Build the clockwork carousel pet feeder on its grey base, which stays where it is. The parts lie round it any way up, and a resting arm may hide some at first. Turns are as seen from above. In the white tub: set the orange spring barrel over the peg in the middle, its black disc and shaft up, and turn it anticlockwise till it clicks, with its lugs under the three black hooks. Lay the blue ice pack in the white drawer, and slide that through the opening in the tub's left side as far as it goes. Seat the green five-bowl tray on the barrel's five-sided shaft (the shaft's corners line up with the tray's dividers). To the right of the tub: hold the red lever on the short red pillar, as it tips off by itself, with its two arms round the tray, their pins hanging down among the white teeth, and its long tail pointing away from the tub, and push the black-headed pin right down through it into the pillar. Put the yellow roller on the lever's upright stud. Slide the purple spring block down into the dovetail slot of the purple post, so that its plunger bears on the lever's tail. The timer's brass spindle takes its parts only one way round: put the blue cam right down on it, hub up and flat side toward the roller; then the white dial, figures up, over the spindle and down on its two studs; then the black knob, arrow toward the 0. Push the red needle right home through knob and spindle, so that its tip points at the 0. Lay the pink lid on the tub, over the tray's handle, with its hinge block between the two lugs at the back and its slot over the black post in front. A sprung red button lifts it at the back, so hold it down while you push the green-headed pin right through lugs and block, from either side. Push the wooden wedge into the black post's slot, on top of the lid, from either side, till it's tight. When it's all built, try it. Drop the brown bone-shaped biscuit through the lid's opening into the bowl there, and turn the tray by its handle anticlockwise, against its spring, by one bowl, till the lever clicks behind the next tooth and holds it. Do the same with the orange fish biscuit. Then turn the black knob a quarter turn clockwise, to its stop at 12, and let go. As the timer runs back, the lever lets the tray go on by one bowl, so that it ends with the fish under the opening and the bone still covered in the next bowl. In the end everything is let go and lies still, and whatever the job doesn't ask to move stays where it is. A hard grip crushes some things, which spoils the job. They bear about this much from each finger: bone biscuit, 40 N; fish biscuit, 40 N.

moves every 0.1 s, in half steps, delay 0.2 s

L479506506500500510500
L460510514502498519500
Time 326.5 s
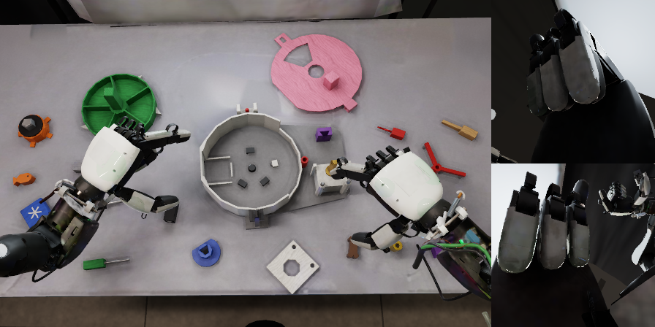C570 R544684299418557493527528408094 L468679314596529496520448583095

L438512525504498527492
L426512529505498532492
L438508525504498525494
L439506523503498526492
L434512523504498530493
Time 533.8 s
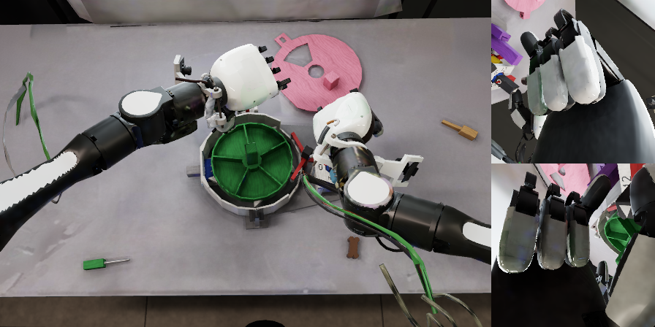C570 R546681322499600502504502400019 L498679341533593483580482557067

R500450528503516507513 L445514457488478504492
R499466534502520509513 L443514458488476504486
R499484537500526510511 L440516454488472504487
R499490534501524507508 L446514459491474505491
R499510540501524507506 L440514461496476508489
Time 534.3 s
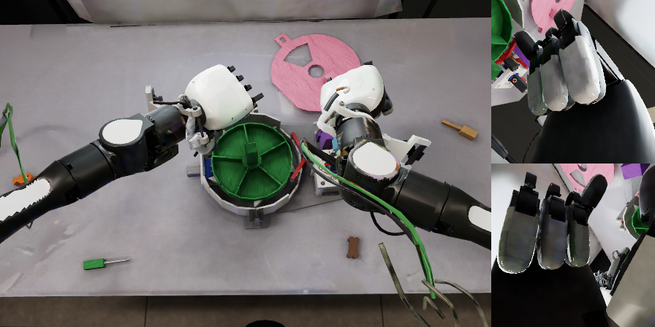C570 R546672328493600503488502401033 L487683330535591478567492574047

R498528545502528509505 L438514458496474508491
R501532540502524506505 L443514461496476508494
R500536538499522506505 L443514458496476508500
R499538544501526507505 L441514452495472507500
R500536541502524506500 L445514457497474505500
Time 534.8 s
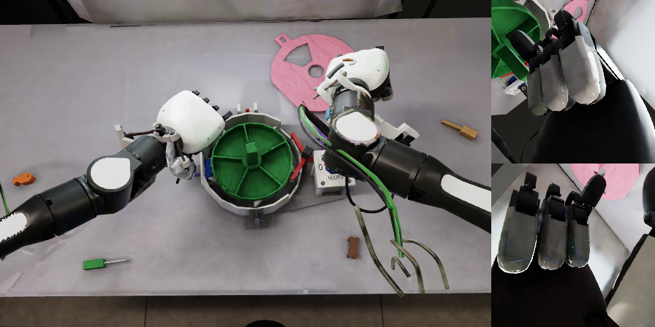C570 R545676337486599507469502405035 L476686321535592481552498585037

R499536540501524504500 L443514458498474507500
R498538542501526507500 L440514454498474510500
R499536540499524508500 L442514454496476508500
R497538538499524508500 L442514454498476507500
R497538541501526507500 L438514452499474508500
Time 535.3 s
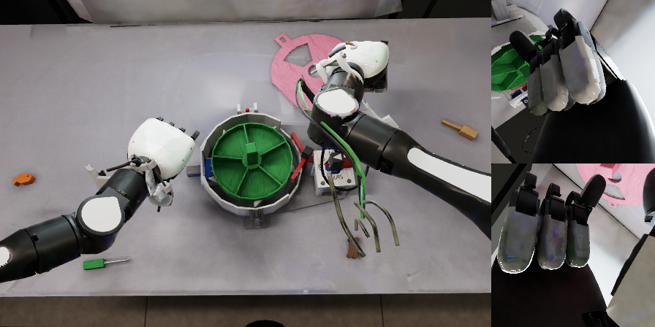C570 R545684347481597513449501414035 L464690311536592485532503595037

R497538541501524507500 L438516452499476511500
R494536538501522507500 L439516449499476511500
R495534535501522507500 L440516448502478512500
R496532534501522507500 L439516446500478513500
R496528527501518504500 L437516448500480513500
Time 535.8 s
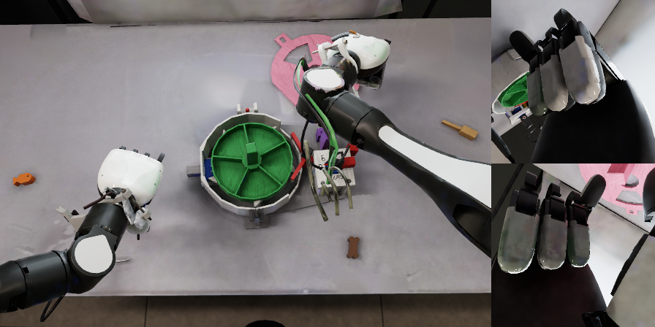C570 R545691357476595519432498426035 L451693299534594492511505599037

R496522521500514503500 L439514446500482513500
R495520517500512503500 L439514446501484514500
R498512510500506503500 L442516447500486513500
R498508501 L442518444500486513500
R500504500 L447518447499488511500
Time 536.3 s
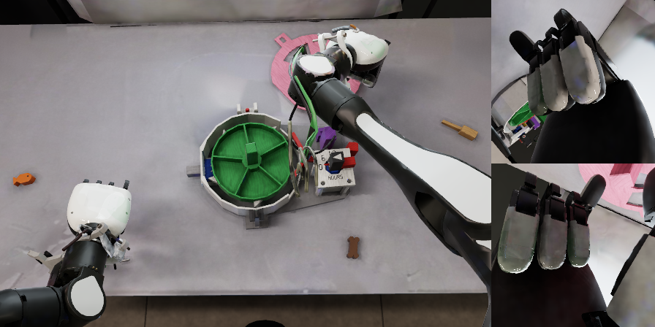C570 R544696363475594523423495436035 L436697286526597499492503600037

R502504499 L453518451499492508500
L459514459499494508500
L462512466499496508500
L473510473499496506500
L481508479
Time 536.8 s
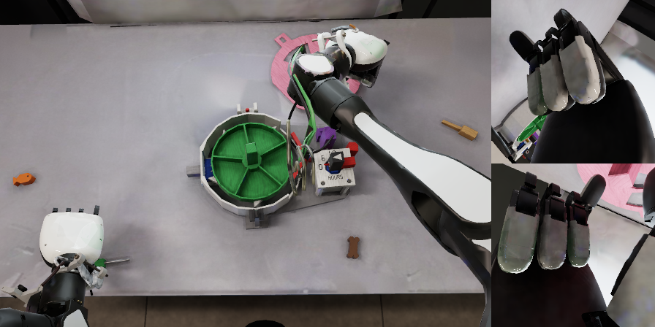C570 R544697363475594523423495436035 L426700277520598501484502599037

L485506484500498503500
L486504486
L487504487
L488504489501498502500
L488504489
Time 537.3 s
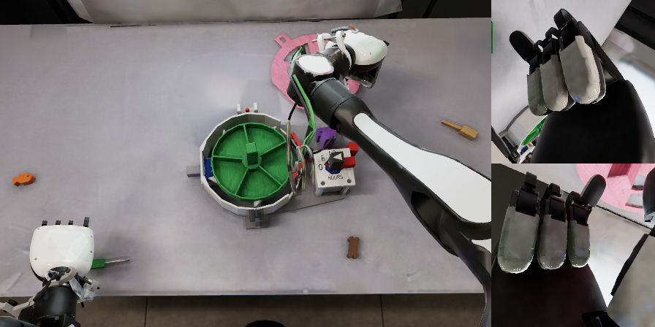C570 R544697363475594523423495436035 L422702272518598501482502598037

L487504490
L488504492500500503500
L492500496
hold
hold
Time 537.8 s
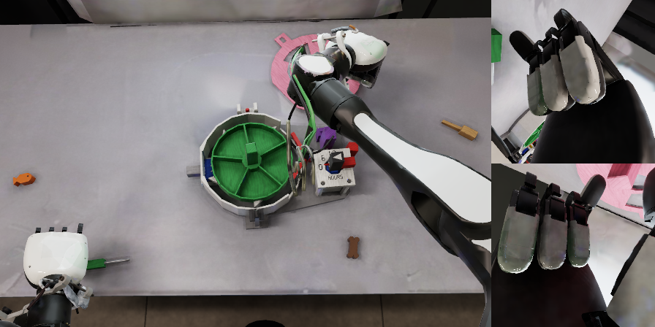C570 R544697363475594523423495436035 L420702270517599502481501598037

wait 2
R503504513 L505508509
R503510526 L508516519500504500500
R501518533 L514524524502506499500
R497520531 L513526523
R493518523 L514522517500504497500
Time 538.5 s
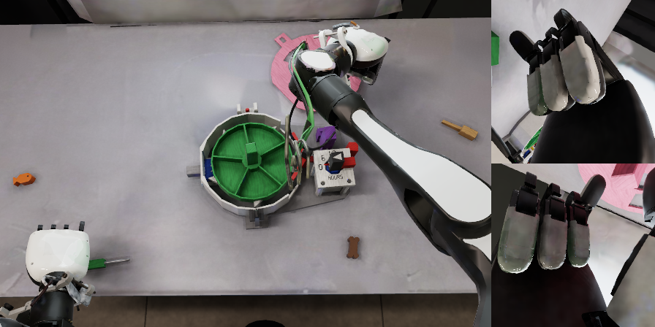C570 R546699367475594523423495436035 L420704273515599502483500599037

R491516515 L512522511
R490516510 L506520508
R493516508 L507518505
R493516508 L507516502
R494516505 L506516501
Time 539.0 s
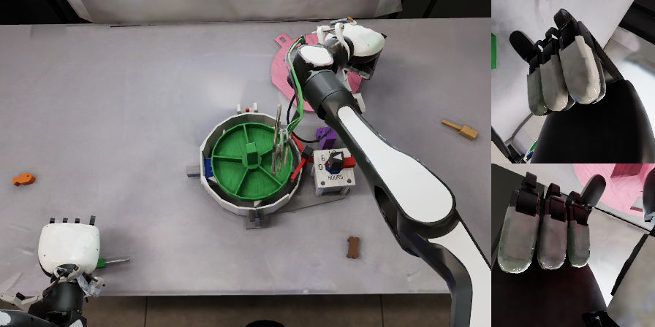C570 R545703371475594523423495436035 L422709276516599502485500599037

R493516503 L503518500
R491512502 L503514500
R493506501 L503508500
R496502501 L501506502
R498500501500500500462 L501506502499500498464
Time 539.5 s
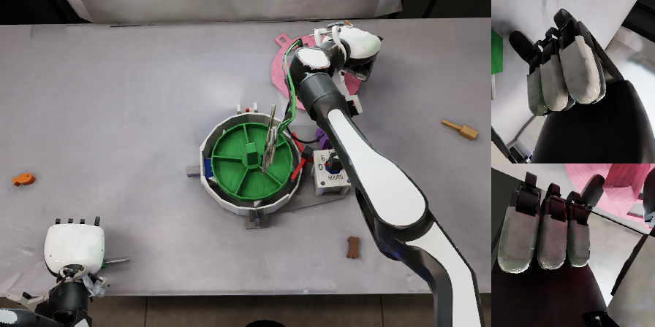C570 R544705371475594523423495436035 L422711276516599503485500599037

R500500500500500500462 L500504500500500500464
R500500500500500500478 L500502500500500500479
R501500502500500500481 L502500499500500500489
R500500500500500500481 L500500500500500500489
R500500500500500500481 L500500500500500500489
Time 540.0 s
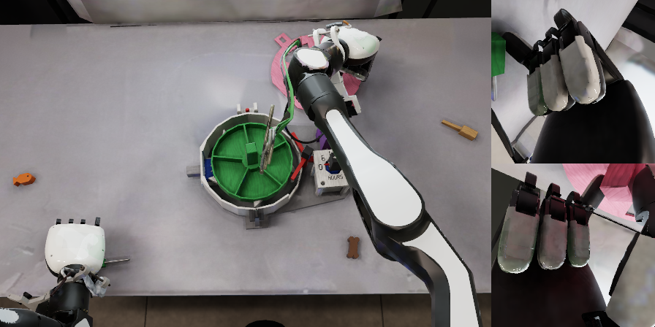C570 R544706371475594523423495436023 L422712276516599502485500599014

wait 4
R501488502
R503476503
R503464503
R504454505
R507458505
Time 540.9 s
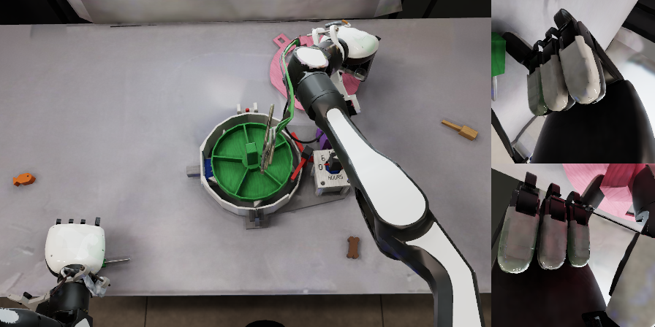C570 R543703371474594522424494436023 L422712276516599502485500599014

R509464505
R508478504
R505488503
R504494502
R501494502
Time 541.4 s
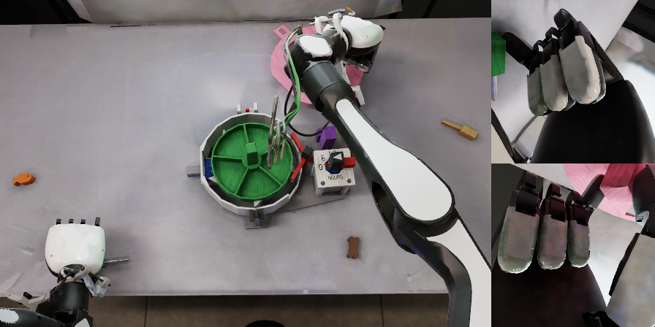C570 R544698371474594522423494436023 L422712276516599502485500599014

R503494503
R503494503
R501496502
hold
hold
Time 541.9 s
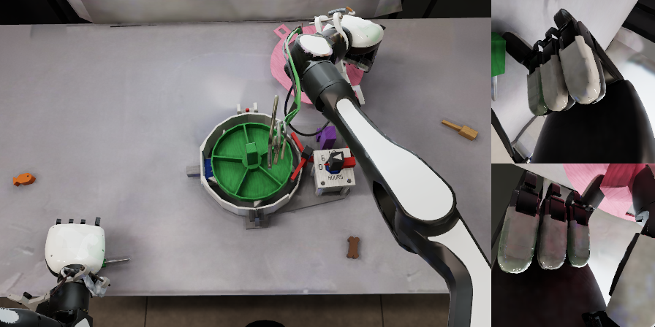C570 R544697371474594522423494436023 L422712276516599502485500599014

hold
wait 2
R498484501502498499490
R498468501
R497458503504488502490
R497456503505480503490
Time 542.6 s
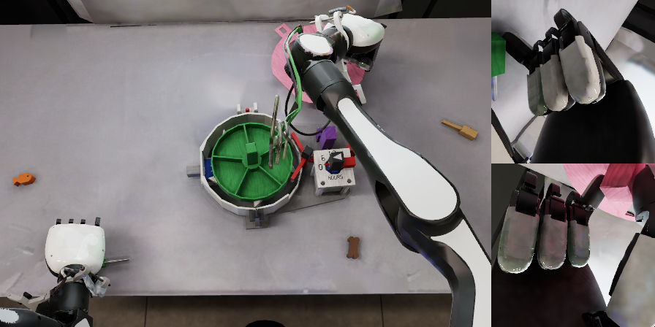C570 R543694371475594523424495435023 L422712276516599502485500599014

R501470494507470502490
R501482489508464504490
R496488483509462505490
R494488479509460505490
R492486478511460504490
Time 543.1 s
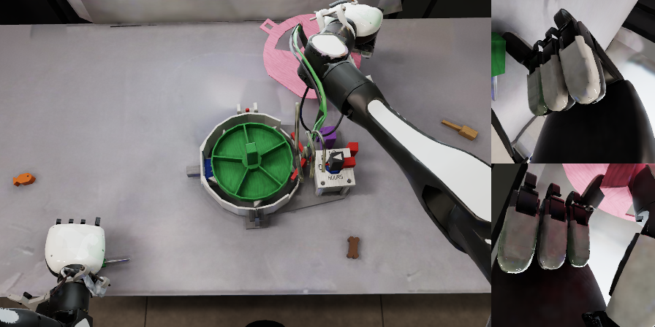C570 R541687371466592521442498418023 L422712276516599502485500599014

R488484479511460504490
R487484477511460504490
R485484478511462504490
R486482476511462504490
R483480475511460504490
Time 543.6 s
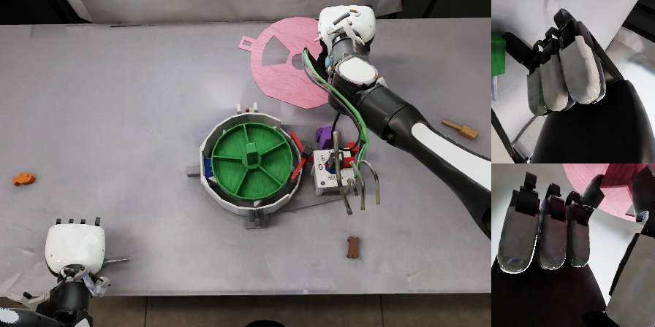C570 R536683366457589517473505404023 L422712276516599502485500599014

R482480474510460502490
R482480474508460501490
R479478474507460502490
R477474475508460504490
R477472478507460502490
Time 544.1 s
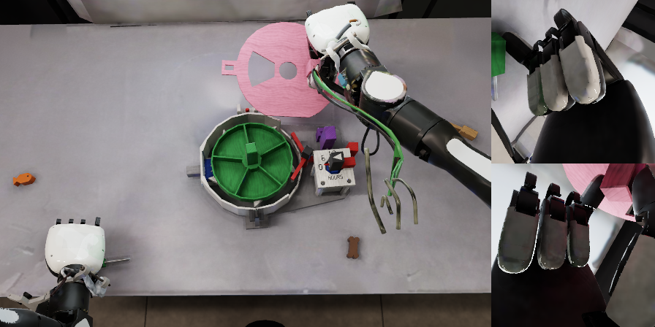C570 R530678361450586509506514401023 L422712276516599502485500599014

R480474478507460499490
R474474474504460502490
R474476474504458499490
R472476474503460497490
R469474474502458496490
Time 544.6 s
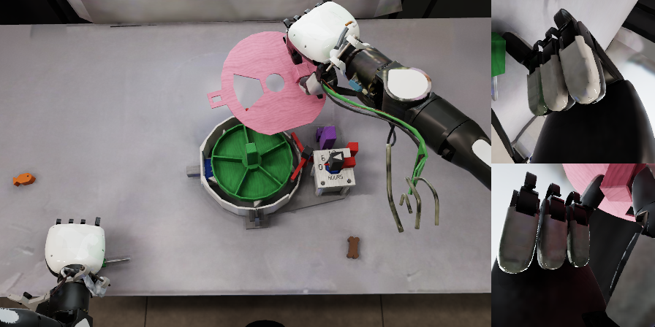C570 R524672356449586497537519409023 L422712276516599502485500599014

R469474474502458493490
R467474475501458494490
R463474473499458493490
R462474474498460491490
R462472474498460488490
